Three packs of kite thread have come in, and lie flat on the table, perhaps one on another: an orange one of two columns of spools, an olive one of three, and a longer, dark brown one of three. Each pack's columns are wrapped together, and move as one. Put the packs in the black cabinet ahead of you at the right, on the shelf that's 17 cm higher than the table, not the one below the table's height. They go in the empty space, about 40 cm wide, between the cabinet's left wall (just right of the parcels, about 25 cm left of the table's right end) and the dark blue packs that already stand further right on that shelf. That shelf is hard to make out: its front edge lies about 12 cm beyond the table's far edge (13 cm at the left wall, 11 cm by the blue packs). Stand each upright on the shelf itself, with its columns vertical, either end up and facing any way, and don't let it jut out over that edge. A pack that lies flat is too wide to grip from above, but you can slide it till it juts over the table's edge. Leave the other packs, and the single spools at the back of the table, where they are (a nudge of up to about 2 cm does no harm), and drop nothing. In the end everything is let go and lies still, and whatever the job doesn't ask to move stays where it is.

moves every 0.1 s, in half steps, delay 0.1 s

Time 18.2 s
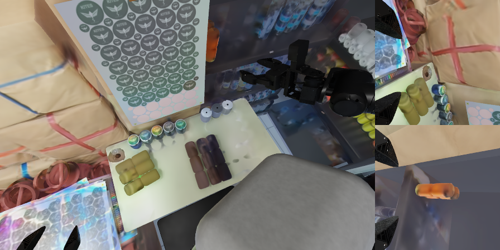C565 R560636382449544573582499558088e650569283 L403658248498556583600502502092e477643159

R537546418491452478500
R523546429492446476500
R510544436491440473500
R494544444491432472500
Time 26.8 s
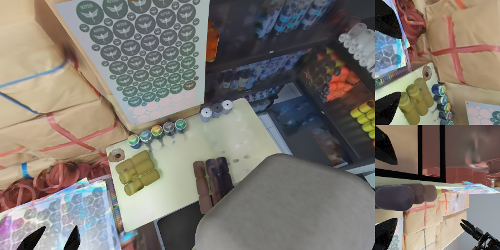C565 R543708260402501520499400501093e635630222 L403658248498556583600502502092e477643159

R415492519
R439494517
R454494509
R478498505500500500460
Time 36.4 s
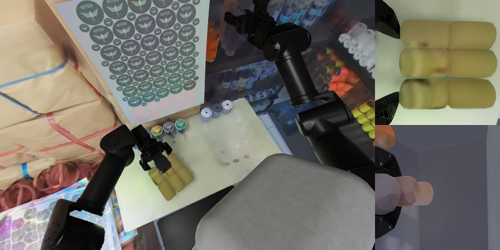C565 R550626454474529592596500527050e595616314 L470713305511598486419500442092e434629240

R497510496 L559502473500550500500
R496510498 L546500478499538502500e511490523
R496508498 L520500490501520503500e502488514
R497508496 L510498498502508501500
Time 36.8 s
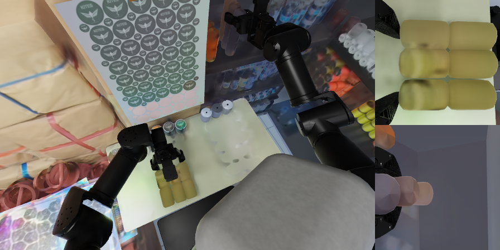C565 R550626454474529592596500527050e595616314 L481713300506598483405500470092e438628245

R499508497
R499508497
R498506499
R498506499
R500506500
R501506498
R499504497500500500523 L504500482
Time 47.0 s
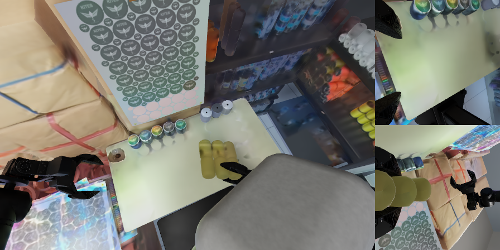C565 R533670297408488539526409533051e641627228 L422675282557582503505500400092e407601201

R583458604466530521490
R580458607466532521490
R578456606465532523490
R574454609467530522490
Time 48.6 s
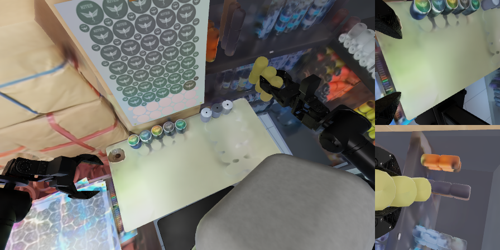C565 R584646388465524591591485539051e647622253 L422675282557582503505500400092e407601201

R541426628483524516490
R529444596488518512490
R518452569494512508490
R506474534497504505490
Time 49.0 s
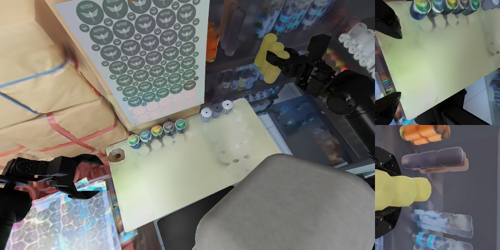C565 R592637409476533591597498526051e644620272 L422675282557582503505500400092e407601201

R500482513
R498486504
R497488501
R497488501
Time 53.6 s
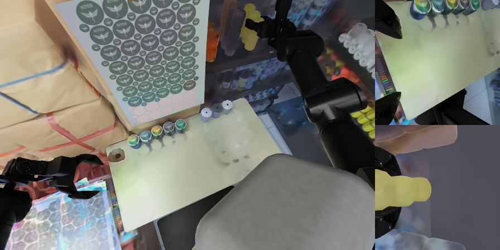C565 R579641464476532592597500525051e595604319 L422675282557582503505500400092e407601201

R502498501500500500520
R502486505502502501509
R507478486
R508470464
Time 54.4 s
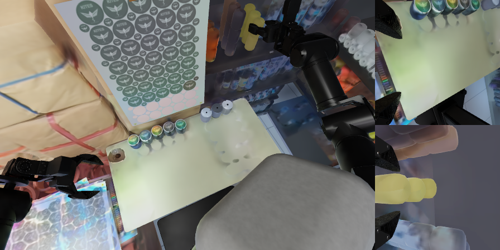C565 R581638449476535591597502525072e616616305 L422675282557582503505500400092e407601201

R539442377
R534444377e579528409
R533448380e559528413
R527456411
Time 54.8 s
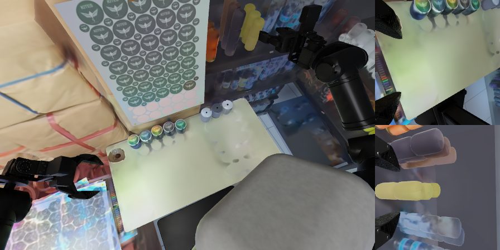C565 R587630428476535591597501525072e631620292 L422675282557582503505500400092e407601201

R520464439
R509478471
R506484492
R502488501
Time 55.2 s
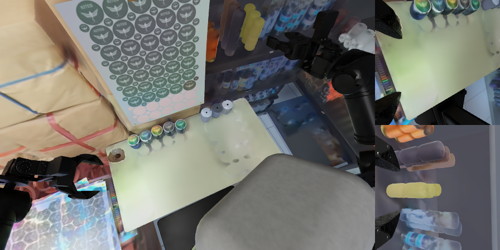C565 R591626417477534591597501525072e636623283 L422675282557582503505500400092e407601201

R499488502
R499488502
R499488502
R499490502
R500492500
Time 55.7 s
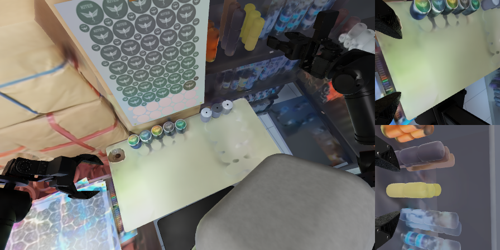C565 R591625417477534591597500525072e636623283 L422675282557582503505500400092e407601201

R500494500
hold
hold
hold
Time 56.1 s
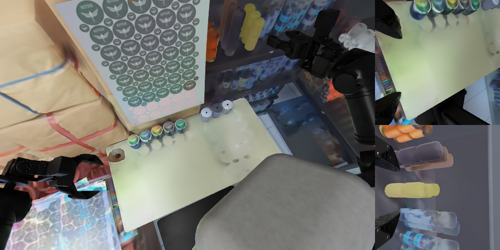C565 R591624417477533591597500525072e636623283 L422675282557582503505500400092e407601201

hold
hold
hold
hold
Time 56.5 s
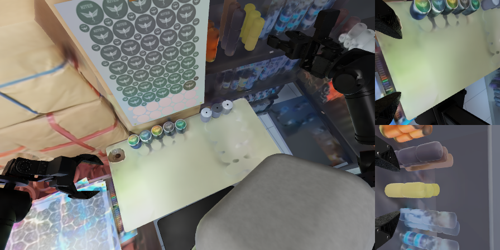C565 R591624417477533591597500525072e636623283 L422675282557582503505500400092e407601201

hold
hold
hold
hold
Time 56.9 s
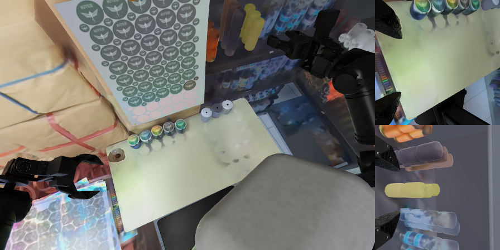C565 R591624417477533591597500525072e636623283 L422675282557582503505500400092e407601201

hold
hold
hold
hold
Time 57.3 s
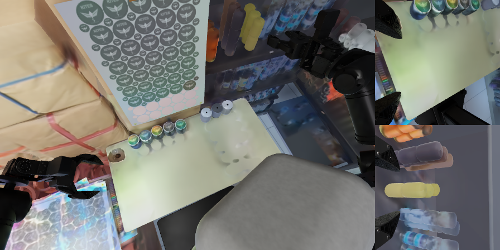C565 R591624417477533591597500525072e636623283 L422675282557582503505500400092e407601201

done
